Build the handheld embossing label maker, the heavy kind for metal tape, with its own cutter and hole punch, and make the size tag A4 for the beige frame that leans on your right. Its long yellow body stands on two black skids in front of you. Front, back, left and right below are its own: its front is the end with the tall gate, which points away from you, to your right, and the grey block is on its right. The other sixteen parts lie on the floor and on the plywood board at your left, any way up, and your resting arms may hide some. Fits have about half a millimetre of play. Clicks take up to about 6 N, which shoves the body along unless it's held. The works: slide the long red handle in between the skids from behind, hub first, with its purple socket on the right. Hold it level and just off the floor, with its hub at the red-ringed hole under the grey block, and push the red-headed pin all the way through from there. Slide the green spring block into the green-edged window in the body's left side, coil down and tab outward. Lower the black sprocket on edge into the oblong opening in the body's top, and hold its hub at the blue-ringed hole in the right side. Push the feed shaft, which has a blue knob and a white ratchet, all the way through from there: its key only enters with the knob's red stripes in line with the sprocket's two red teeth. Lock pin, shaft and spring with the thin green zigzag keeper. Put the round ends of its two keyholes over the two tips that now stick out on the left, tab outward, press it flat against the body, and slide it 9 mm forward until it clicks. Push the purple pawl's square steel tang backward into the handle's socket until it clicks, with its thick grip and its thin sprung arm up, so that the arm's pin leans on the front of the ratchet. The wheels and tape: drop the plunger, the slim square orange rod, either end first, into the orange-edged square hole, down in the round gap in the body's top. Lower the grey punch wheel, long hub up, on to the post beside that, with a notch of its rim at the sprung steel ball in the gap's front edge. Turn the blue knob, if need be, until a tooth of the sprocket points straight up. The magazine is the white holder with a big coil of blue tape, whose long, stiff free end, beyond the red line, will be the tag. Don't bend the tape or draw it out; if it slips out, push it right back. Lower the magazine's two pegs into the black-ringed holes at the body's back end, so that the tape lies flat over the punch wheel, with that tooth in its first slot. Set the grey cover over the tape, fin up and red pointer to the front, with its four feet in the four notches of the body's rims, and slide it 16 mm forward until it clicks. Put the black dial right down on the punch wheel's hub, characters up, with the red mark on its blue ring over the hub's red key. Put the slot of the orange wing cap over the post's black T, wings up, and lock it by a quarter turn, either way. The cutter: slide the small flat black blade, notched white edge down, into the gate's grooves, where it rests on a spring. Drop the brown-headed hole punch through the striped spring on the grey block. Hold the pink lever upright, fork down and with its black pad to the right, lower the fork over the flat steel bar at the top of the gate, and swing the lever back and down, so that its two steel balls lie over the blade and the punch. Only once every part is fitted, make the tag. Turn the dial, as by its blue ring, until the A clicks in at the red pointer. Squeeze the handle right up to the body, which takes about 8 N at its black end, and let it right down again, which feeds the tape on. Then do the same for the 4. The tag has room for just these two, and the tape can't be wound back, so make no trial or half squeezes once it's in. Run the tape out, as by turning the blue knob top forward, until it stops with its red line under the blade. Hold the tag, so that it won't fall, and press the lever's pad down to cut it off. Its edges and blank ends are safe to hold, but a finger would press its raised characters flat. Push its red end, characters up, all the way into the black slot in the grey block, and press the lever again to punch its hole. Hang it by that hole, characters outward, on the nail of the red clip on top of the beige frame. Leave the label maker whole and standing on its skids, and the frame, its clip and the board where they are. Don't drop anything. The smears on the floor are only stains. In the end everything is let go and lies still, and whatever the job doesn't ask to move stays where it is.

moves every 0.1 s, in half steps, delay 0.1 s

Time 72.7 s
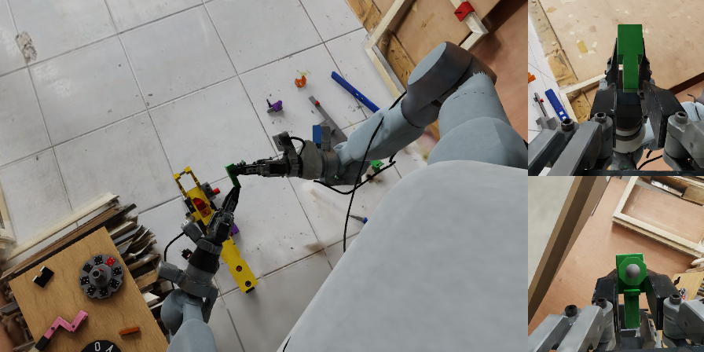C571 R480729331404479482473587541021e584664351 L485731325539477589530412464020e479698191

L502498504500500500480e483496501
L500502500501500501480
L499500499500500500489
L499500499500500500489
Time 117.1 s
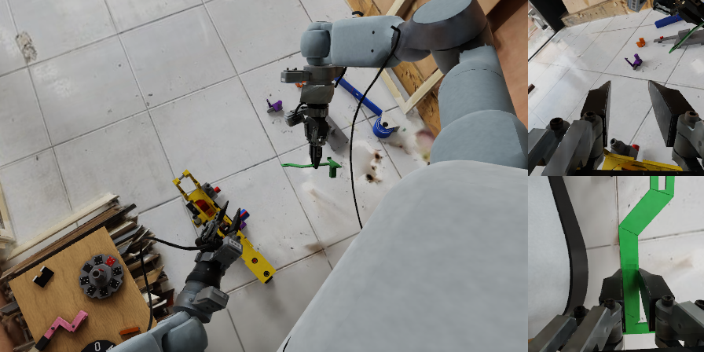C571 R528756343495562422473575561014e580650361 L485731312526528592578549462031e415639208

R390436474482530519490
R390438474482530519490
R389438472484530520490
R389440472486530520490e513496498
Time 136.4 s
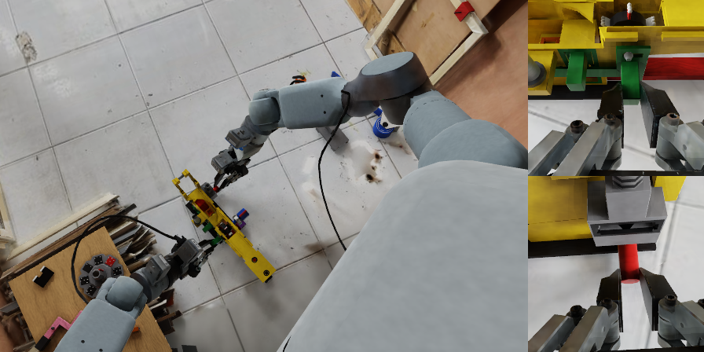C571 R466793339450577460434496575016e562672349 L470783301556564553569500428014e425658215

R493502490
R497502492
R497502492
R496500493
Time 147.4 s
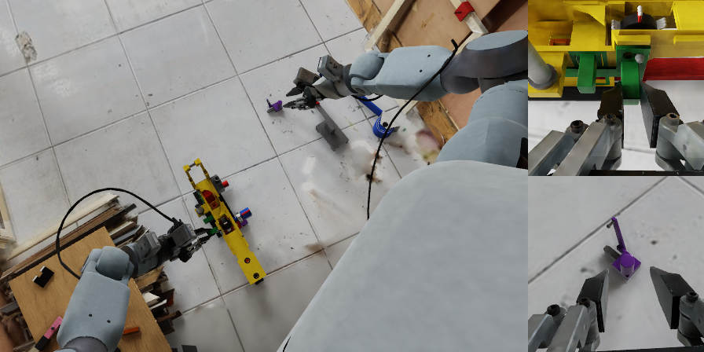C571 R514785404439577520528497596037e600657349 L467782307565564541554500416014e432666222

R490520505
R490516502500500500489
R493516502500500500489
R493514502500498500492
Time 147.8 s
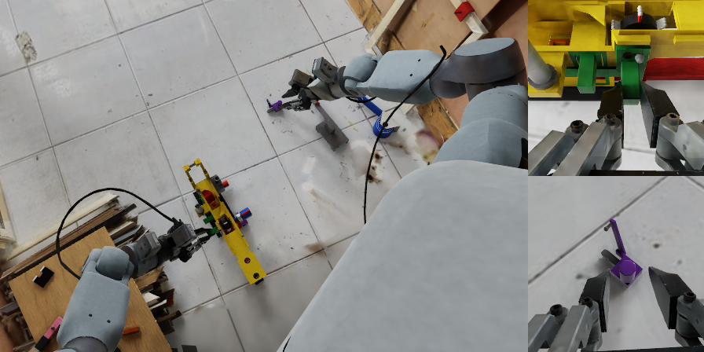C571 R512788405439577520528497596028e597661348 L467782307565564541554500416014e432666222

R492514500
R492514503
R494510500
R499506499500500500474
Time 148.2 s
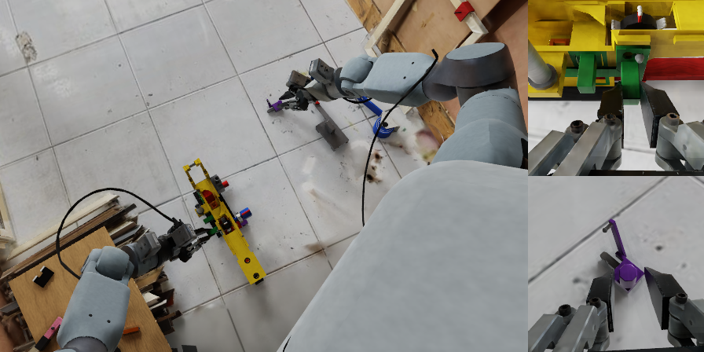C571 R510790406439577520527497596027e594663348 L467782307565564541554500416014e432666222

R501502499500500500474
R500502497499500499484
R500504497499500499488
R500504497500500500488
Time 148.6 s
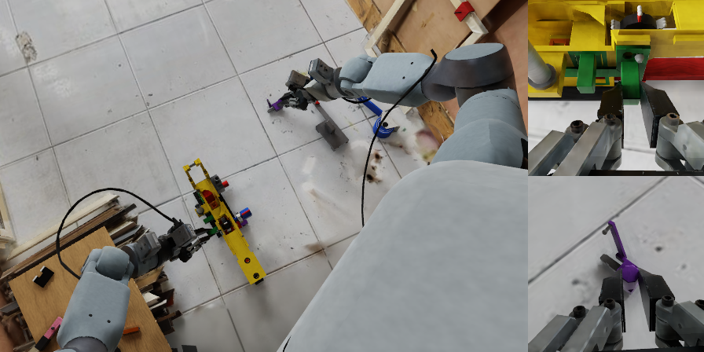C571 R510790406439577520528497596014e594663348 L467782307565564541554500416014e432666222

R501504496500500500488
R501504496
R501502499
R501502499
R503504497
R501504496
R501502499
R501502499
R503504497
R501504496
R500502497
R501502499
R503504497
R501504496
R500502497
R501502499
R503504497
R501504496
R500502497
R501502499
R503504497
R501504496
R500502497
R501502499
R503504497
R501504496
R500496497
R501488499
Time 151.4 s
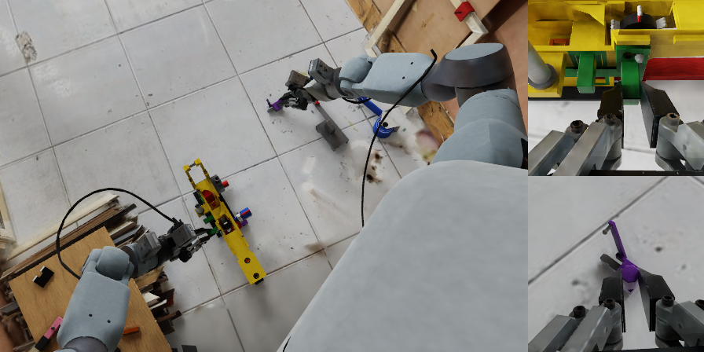C571 R510789406439577520528497596014e595662348 L467782307565564541554500416014e432666222

R501462499
R500440500
R494456497
R491486492
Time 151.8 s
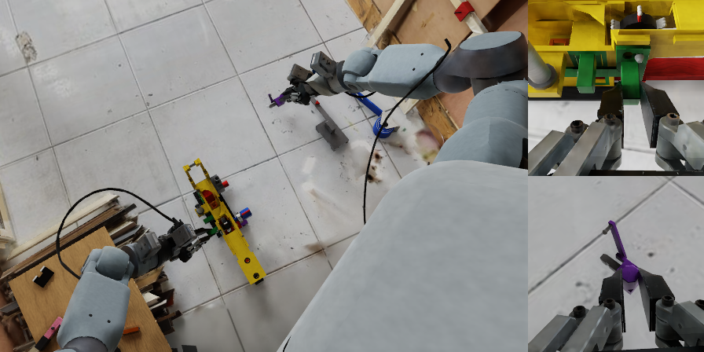C571 R511781407439577521528497596014e599657350 L467782307565564541554500416014e432666222

R497504489
R500504494
hold
hold
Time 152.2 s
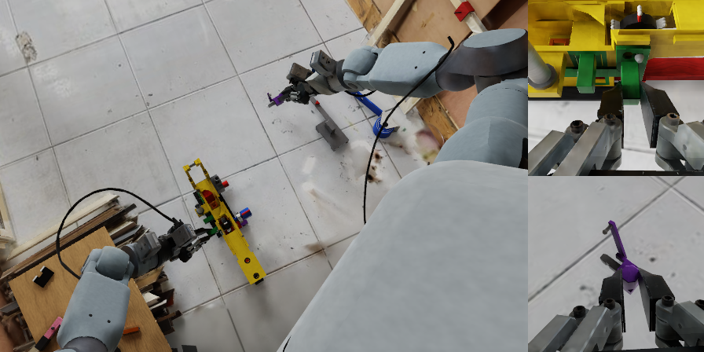C571 R511781406439577520528497596014e600656350 L467782307565564541554500416014e432666222

hold
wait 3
R482498452500470500490
R462496404500440500490
R453494387500430500490
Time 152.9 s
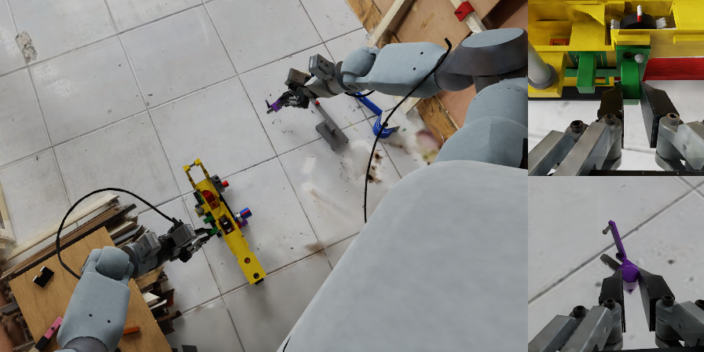C571 R507781395437577506506497600014e598657351 L467782307565564541554500416014e432666222

R453494390501432501490
R453496390501432501490
R454498388500432500490
R453502390499432501490
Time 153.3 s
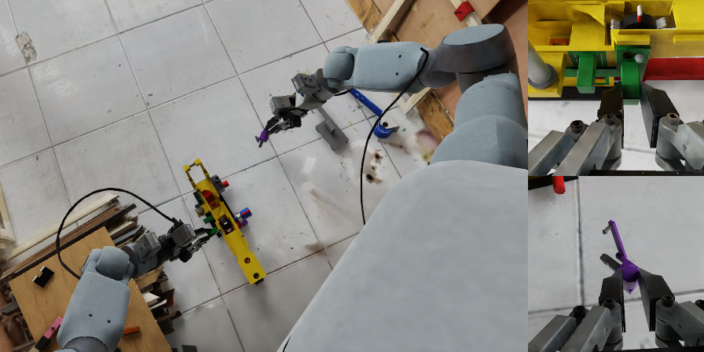C571 R499781371442577475457497590014e589659353 L467782307565564541554500416014e432666222

R451504391499432501490e429536499
R454510391500432500490
R449508394500432503490
R449512394500434500490
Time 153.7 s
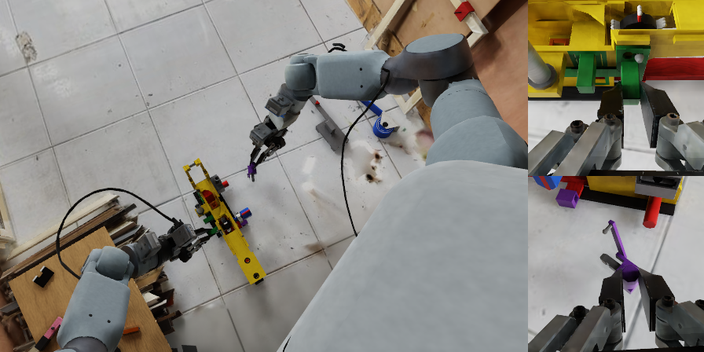C571 R490783348461576448418497557014e573666352 L467782307565564541554500416014e432666222

R451518391500436500490
R456522421500460500490
R462526453500486500490
R488520489
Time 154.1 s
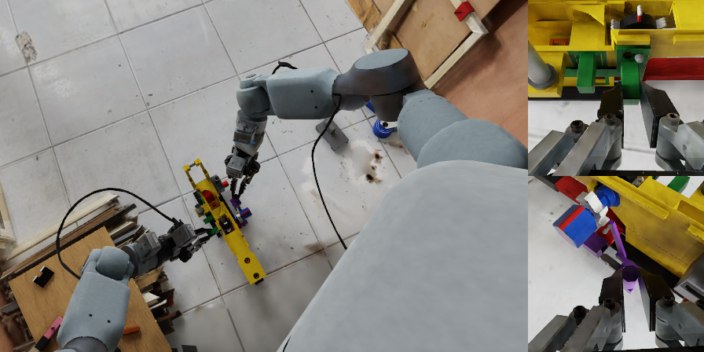C571 R480787330478576439405497530014e557671350 L467782307565564541554500416014e432666222

R499508501
R503500508
R503500506
R503500506
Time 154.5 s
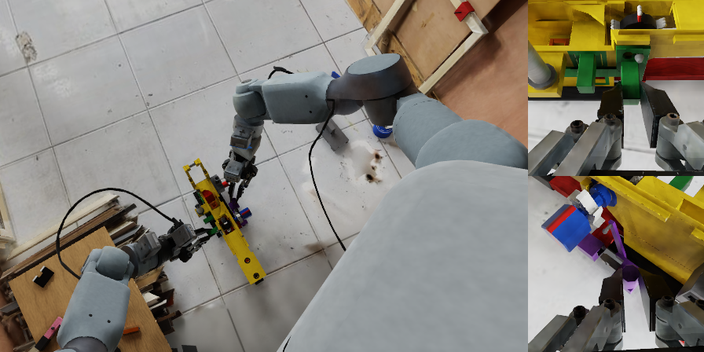C571 R480788330478576439405497530014e555672349 L467782307565564541554500416014e432666222

R502500504
R502500504
R502500504
R502500504
R502500504
R502500504
R502500504
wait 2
R499500499
R497502494
R495502490
R494502489501500499490
R498500484
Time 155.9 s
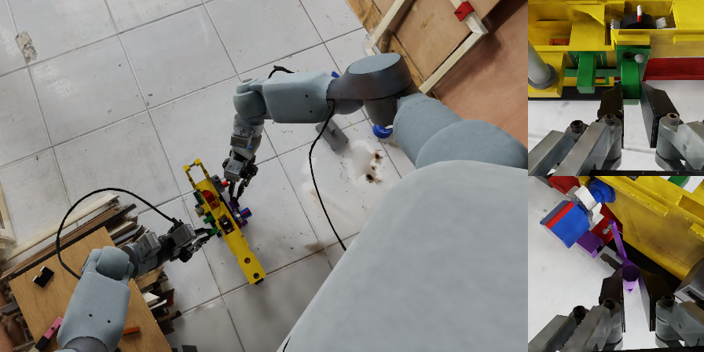C571 R480788330478577440405497531014e555672349 L467782307565564541554500416014e432666222

R504500481
R509500481
R511502483
R508500483
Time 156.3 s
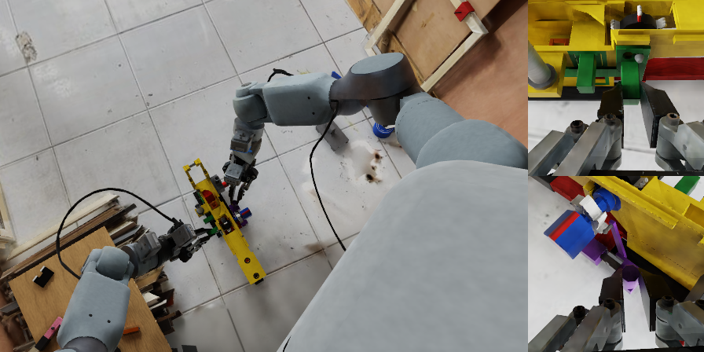C571 R480788327478577440405497531014e557672349 L467782307565564541554500416014e432666222

R509500481
R509502481
R509502481
R509500484
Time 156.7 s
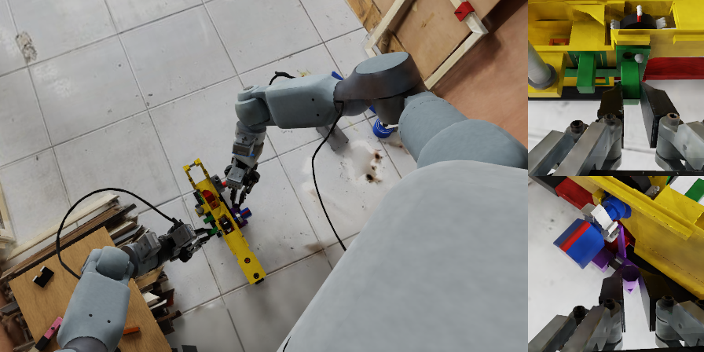C571 R481788325478577440405497531014e559671349 L467782307565564541554500416014e432666222

R508502486
R509504484499496499490
R511504483
R511502483
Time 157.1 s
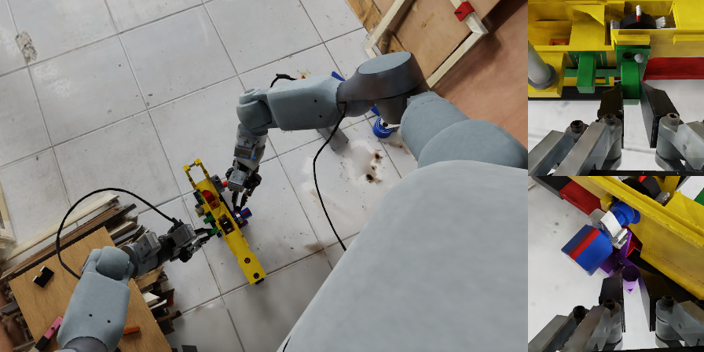C571 R482788323479577440405497530014e560671349 L467782307565564541554500416014e432666222

R508502486
R507502490
R505502491
R505502491
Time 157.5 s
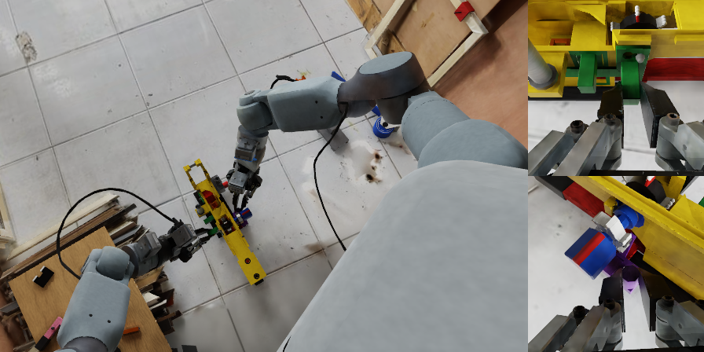C571 R483788322479577440405497530014e561671349 L468782307565564541554500416014e432666222

R505502494
R504502496
R504502496
R504502496
R504502496
R499500501 L499500501500500500514
R496498507 L499500501500500500510
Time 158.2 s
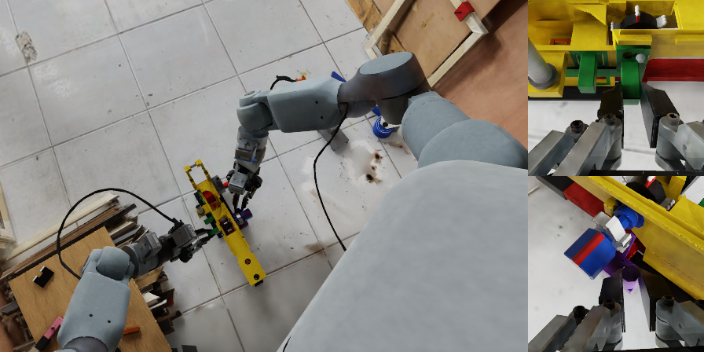C571 R483788322479577439405497530014e561671349 L468783306565564541553500415014e432666222

R497500506 L499500501500500500508
R496500504
R496498504501502501514 L490484493
R496498504501502501510 L475470485
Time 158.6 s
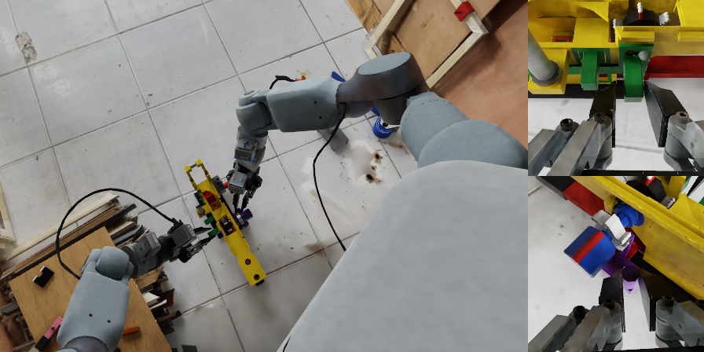C571 R483788322479577439404497529015e560672349 L468782306565564540553499415022e431664221

R496498504499502501508 L462446470499516504500
R493498504 L462432462497532506500e467456488
R498482517 L463426454499550513508e470452505
R501464528 L463430449501560517508
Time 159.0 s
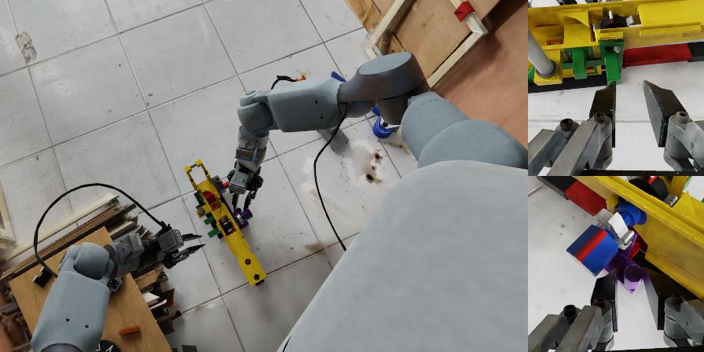C571 R484788322480576438404498529023e562670350 L460771296569568524534499406024e425656219

R497432535500504503507 L460432440505560527506
R492410531500508503507 L457438432510556536500
R489390517497514506533 L462446423513544548500
R486380506493516507530 L469454425517534555500e459414398
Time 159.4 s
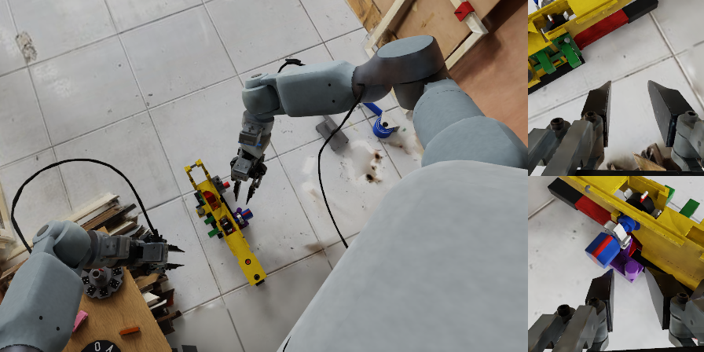C571 R485772328476576439406498535037e571663355 L447761282552585504496507400030e417641213

R489380503493516507540 L483466424516520556500e475436386
R487380502495516506533 L489476432516506559500
R487380505493522507539e572456505 L492488435509496561500
R488380507490528510525e579454498 L495500435505486559500
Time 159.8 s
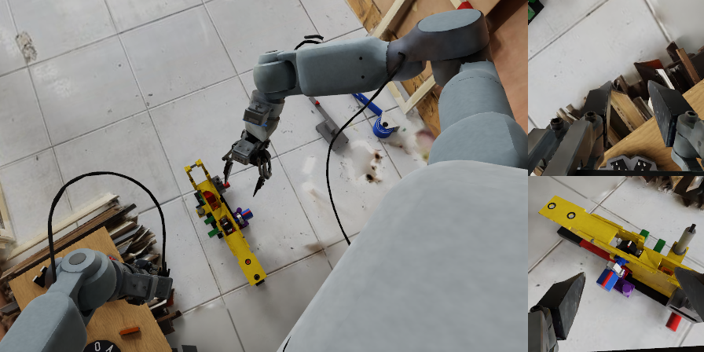C571 R484749328465572439412498548088e585653358 L438758268507599510487511401030e413631197

R491426513485544513514 L494510439500480558500
R489468517484556517500 L494520437497474555500
R502514516484560517500 L495526441493472554500e550652476
R500528514484560520500 L492530441488470554500e608734415
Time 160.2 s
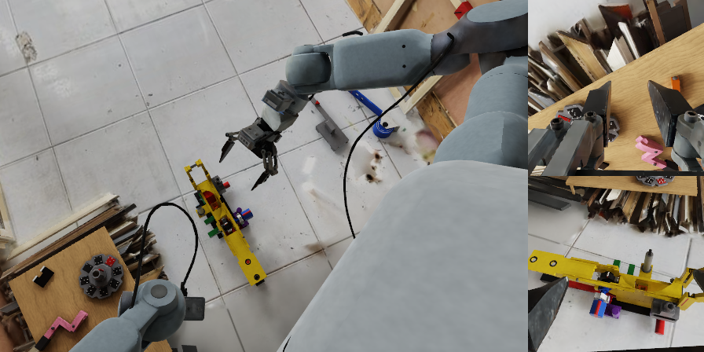C571 R482741331436559451437496577101e599648355 L434760258465593507498507400030e417640195

R503574511488546516500 L477538434493462548500e627720394
R506560505495520506500 L478530441497466533500e599650420
R500528508499506499500 L488524445495474517500e562582449
R493496516 L503514473497490503500
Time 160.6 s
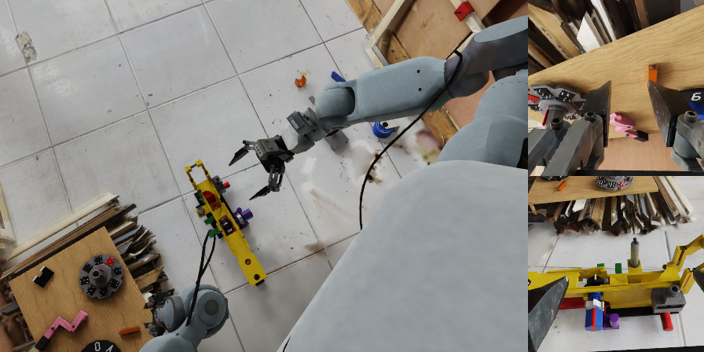C571 R483751330424552460453498588101e604650351 L432765249446584497512505401030e429664185

R492494514
R493496513
R493496513
R492496512
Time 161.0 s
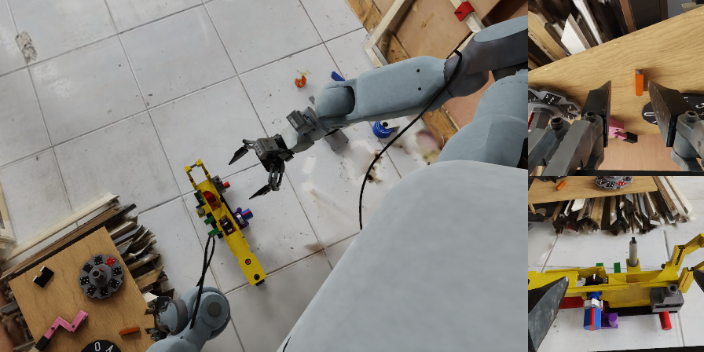C571 R483751330424552461453498588101e603652350 L431765250446584498513505401030e432666179

R492494512
R492494512
R493496510
R493496510
R492494512
R492494512
R493494510
R493496510
R492496512
R492494512
R493494510
R493496510
R492496512
R492494512
R493494510
R493494510
R493496510
R492496512
R492496512
R492532517500512506500 L500500500520510502500
R489570523499522510500 L499500499540522507500
R496598519497524509500 L506506476517502514500
R499600521499522507500 L513506477495476517500
R499560521500514503500 L511508502476470513500
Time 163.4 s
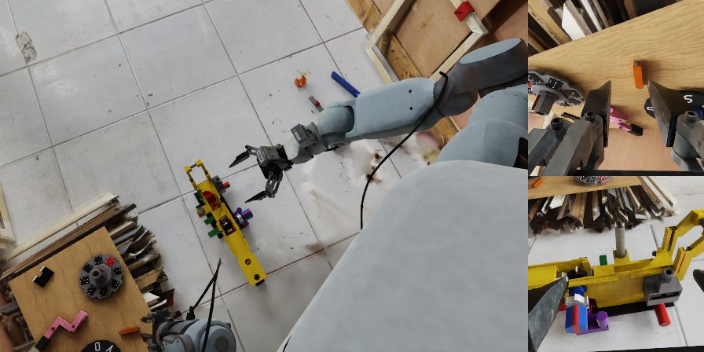C571 R481763332417546470464497593101e601660346 L430764248438578511507520402030e443671168

R502524518 L504518487458468504500e910690531
R496498516 L498524452460468498500e846638529
R495496514e503506494 L496538403463468496500e744572521
R493496513e503506494 L505544401474478492500e623520503
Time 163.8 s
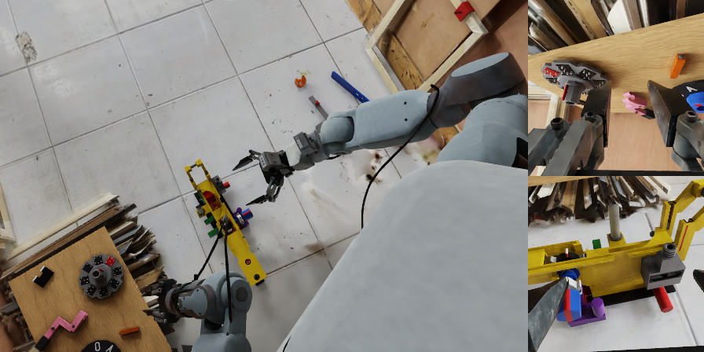C571 R482769333416546472467497594101e600664344 L430763252433574492519507402030e482695173

R493496510 L506520462491492495500
R495498509
R495496511 L502500504
R495496511 L502500504
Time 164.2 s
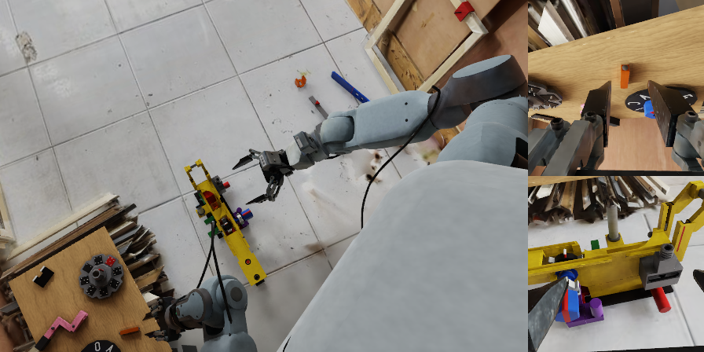C571 R482769333416546473468497595101e600665343 L431766247435575486523502403030e493697173

R493496510 L502500504
R493498510
R495498511
R495496511
R495496511
R493496510
R493496510
R493496510
R496496507
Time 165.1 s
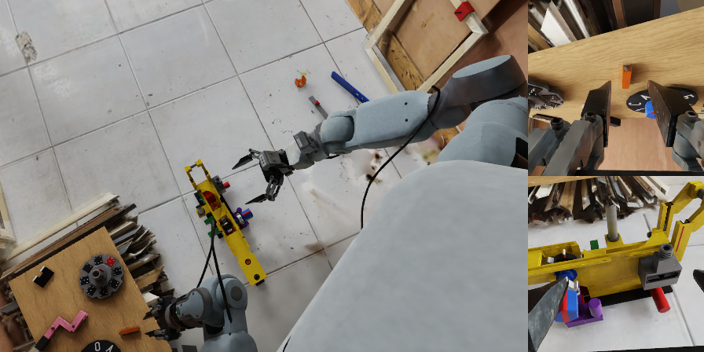C571 R481769333415546473468497595101e600665343 L431766247435575486523502403030e493697173

R497498506
R499500504
R499500504
R499500504
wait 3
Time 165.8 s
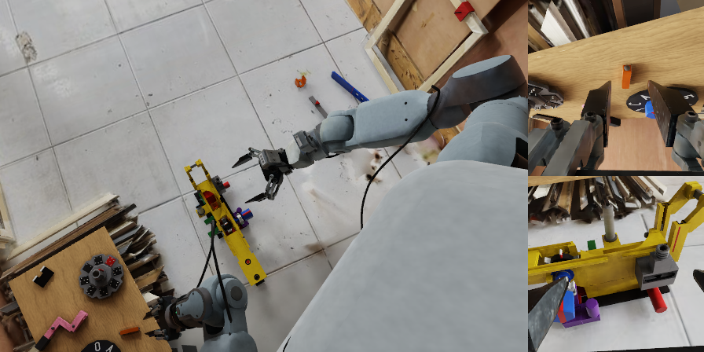C571 R481769334415546473468496595101e600665343 L431766247435575487523502403030e493697173

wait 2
L487512496
L477522495500500503500
L474524492e521502506
L478520491e530504506
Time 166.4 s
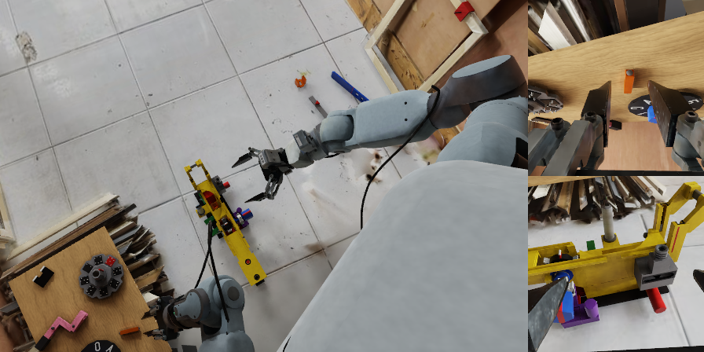C571 R481769334415546473468496595101e600665343 L427769248434574487522503403030e493697174

L490520490
L493512490
L493510496500500500490
L491510497501500501490e517502505
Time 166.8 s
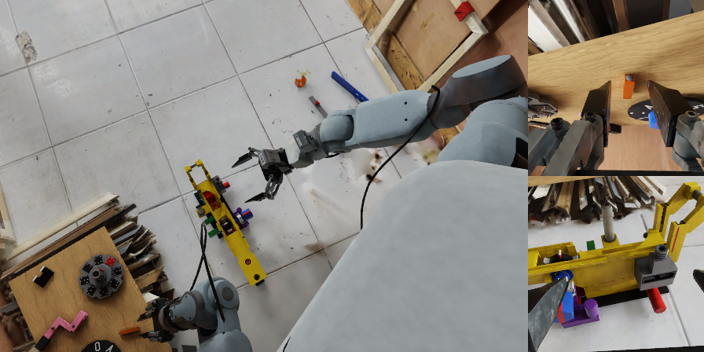C571 R481769334415546473468496595101e600665343 L426772247434574487522503403028e496697175

L489510495501498501493e519502506
L493514493
L493512493
L496508496500500500479
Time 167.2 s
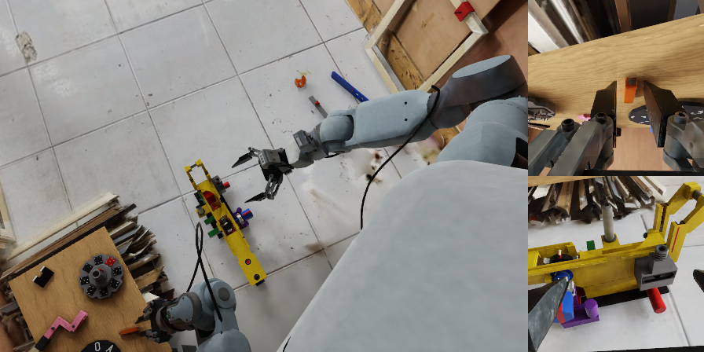C571 R481769334415546473468496595101e600665343 L424774246434574487523503403021e498698176

L496502499500500500479
L497502497500500500488
L499502499500500500493
L499500499500500500493
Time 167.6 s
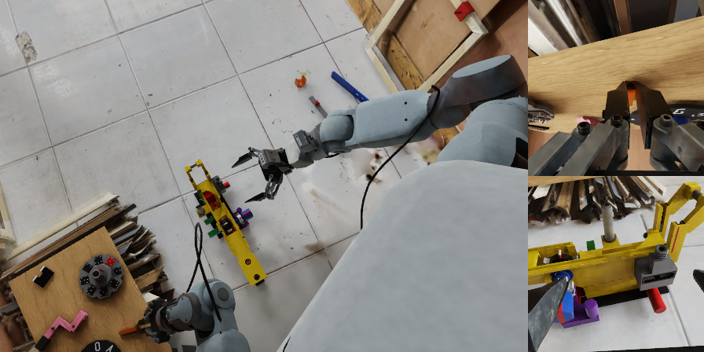C571 R481769334415546473468496595101e600665343 L424774246434574487523503403008e498698176

L499500499500500500493
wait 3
L499494499
L499488499
L499460499
L499438499
L499456501e517500497
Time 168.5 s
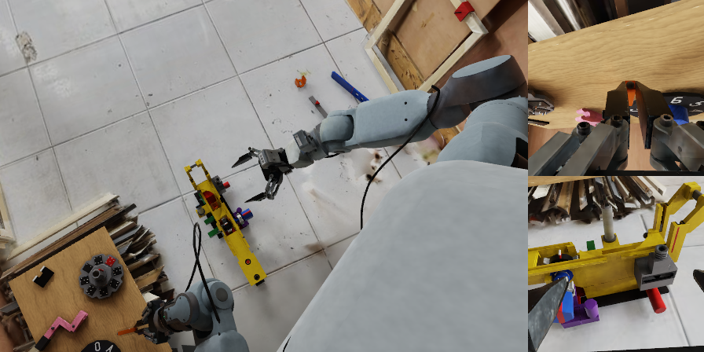C571 R481769334415546473468496595101e600665343 L424767246434574486523502403008e498697175

L501484501e517500502
L506502497
hold
hold
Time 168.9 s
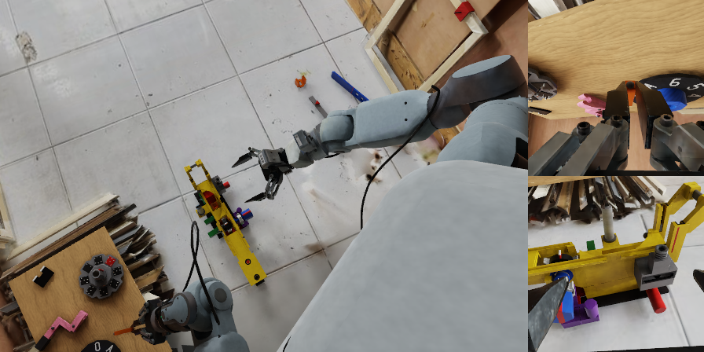C571 R481769334415546473468496595101e600665343 L424765246434574487523503403008e499697173

hold
L519484532518510481493
L537468562536522462493
L532446574547522459493
L531446573548520460493
L530450570548514460493
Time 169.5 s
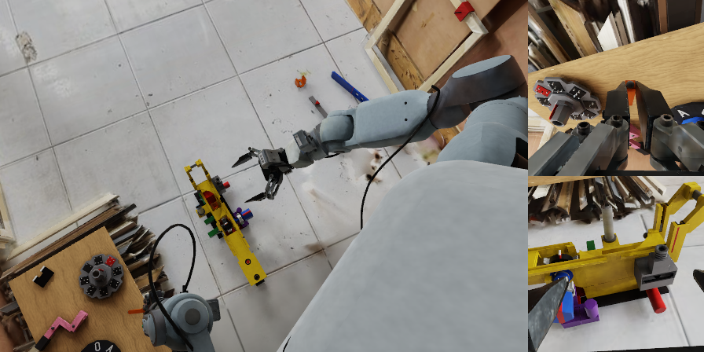C571 R481769334415546473468496595101e600665343 L433760261461590520512527404008e498695167

L530454567548510460493
L529458568550504459493
L529462566550500459493
L529468563550494459493e504498493
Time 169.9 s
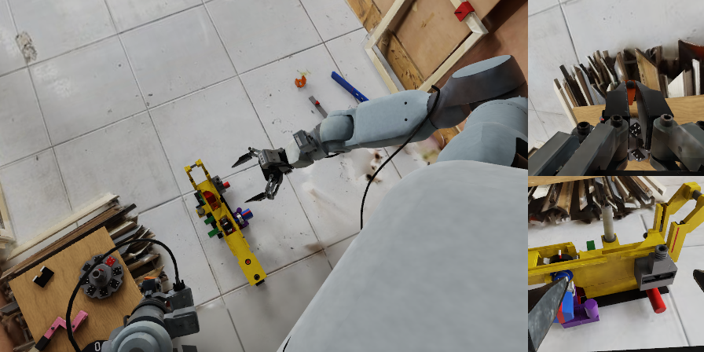C571 R481769334415546473468496595101e600665343 L441751277491583555520556420008e498693164

L533474561548490457493e507498496
L534478560545486458493
L535480563545482458493
L537482565545476458493e534502507
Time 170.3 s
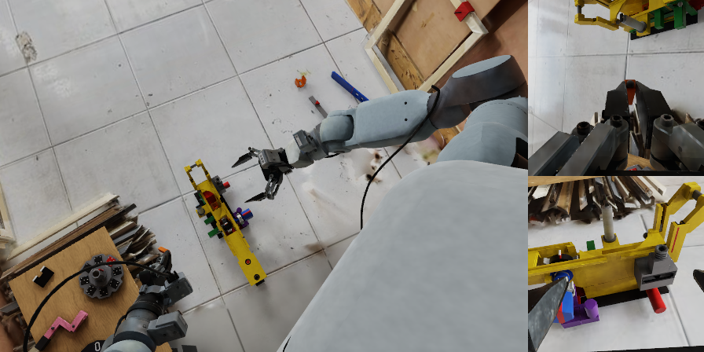C571 R481769334415546473468496595101e600665343 L449743292506557582546571447008e502693165

L537484562543472458493e531498502
L546488562537470458493
L547488566537466458493
L546484568537462458493e563498526
